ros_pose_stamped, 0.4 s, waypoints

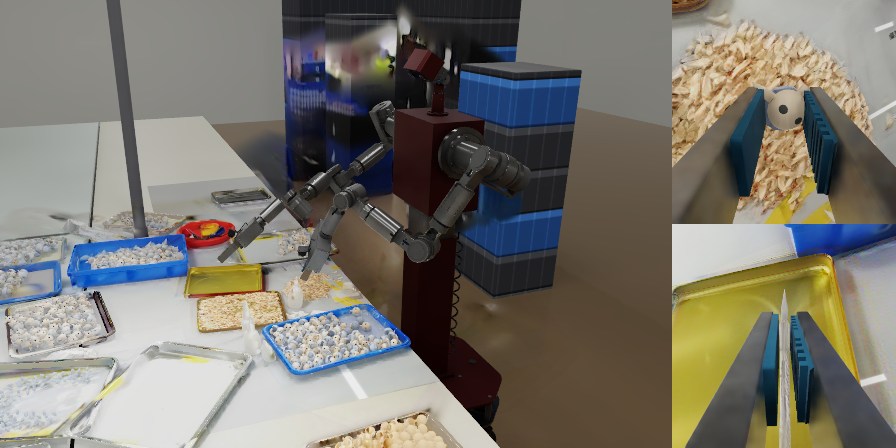R 681 -146 62, 77 -1 -64, -21 -95 -24, 6. L 458 50 58, 25 -41 -88, -39 -87 30, 21. Camera 942 1681 839, -32 -88 -34, -94 34 0
right_pose: {position: {x: 0.6810, y: -0.1459, z: 0.0623}, orientation: {x: -0.893, y: 0.149, z: -0.420, w: 0.063}}
right_gripper: {position: 0.0061}
left_pose: {position: {x: 0.4579, y: 0.0495, z: 0.0578}, orientation: {x: 0.954, y: -0.170, z: 0.165, w: 0.185}}
left_gripper: {position: 0.0209}

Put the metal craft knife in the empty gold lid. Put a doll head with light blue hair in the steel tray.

right_pose: {position: {x: 0.6810, y: -0.1458, z: 0.0622}, orientation: {x: -0.893, y: 0.149, z: -0.420, w: 0.063}}
right_gripper: {position: 0.0000}
left_pose: {position: {x: 0.4318, y: -0.0888, z: 0.0606}, orientation: {x: 0.865, y: -0.363, z: 0.246, w: 0.244}}
left_gripper: {position: 0.0149}
